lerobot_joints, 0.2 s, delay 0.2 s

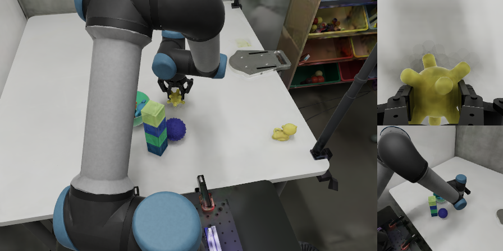R joints -202 -46 100 -144 -90 -7, 631 -106 57, 0 0 -100, -26 -97 0, 37. Camera -199 4 864, 63 -12 -76, -19 -98 0
{"j1.pos": -201.6, "j2.pos": -45.8, "j3.pos": 99.9, "j4.pos": -144.0, "j5.pos": -90.0, "j6.pos": -6.6, "grip.pos": 43}

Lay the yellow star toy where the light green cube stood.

{"j1.pos": -201.7, "j2.pos": -45.2, "j3.pos": 99.6, "j4.pos": -144.4, "j5.pos": -90.0, "j6.pos": -6.7, "grip.pos": 0}
